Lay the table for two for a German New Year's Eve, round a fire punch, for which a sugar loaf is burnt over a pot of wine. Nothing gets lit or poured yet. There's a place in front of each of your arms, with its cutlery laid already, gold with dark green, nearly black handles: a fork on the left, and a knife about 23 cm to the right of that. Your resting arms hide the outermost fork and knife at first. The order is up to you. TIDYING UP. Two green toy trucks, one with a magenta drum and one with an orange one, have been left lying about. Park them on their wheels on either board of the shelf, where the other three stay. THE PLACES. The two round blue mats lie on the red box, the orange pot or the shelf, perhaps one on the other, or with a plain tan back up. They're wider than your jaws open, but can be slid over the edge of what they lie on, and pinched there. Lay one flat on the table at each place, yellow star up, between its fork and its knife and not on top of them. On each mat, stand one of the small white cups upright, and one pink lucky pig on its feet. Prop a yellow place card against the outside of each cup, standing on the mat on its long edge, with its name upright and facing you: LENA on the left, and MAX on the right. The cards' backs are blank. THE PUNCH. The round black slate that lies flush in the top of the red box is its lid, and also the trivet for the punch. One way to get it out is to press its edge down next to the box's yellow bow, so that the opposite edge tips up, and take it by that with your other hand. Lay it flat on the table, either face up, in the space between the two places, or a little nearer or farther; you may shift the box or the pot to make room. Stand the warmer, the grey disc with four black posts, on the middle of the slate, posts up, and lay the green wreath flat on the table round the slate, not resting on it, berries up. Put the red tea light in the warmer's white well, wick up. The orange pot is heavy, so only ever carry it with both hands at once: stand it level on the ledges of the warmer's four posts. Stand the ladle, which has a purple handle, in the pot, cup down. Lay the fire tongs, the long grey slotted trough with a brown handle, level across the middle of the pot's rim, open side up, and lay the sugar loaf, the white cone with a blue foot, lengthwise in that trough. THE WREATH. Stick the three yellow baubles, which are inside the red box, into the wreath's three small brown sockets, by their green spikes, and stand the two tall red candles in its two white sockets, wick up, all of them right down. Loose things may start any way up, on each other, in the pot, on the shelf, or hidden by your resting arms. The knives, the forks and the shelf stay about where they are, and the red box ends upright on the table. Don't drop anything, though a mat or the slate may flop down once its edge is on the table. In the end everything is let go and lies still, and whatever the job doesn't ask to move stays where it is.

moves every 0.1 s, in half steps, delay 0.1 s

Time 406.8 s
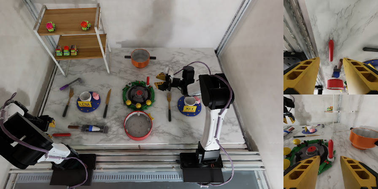C560 R520696386405518526526501596043 L388702309517599500498500600049

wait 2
L502516501
L501534502
L501544502
L498546508501502502500
L495542511
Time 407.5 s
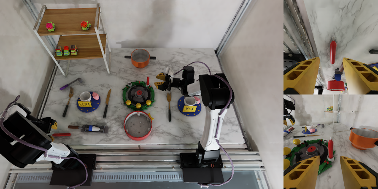C560 R520696386405518526526501596043 L390708307519598499498502600049

L495538511505502505500
L497532510
L497526510503502503500
L495518509
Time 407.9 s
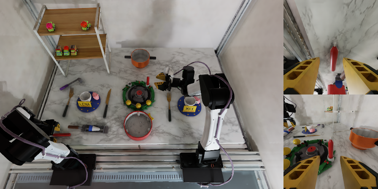C560 R520696386405518526526501596043 L390713307518598499498501600049

L495510509
L498504508
L498502508
L498502506
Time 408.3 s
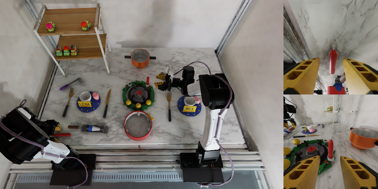C560 R520696386405518526526501596043 L390714308518598500498501600049

L498502506
L499502504
hold
hold
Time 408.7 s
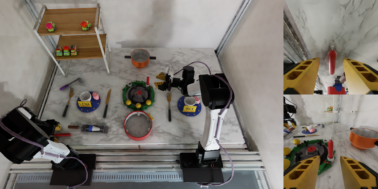C560 R520696386405518526526501596043 L390714308517598500498500600049

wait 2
L499500502500500500494
L500500500500500500494
L499500502500500500488
L499500502500500500488
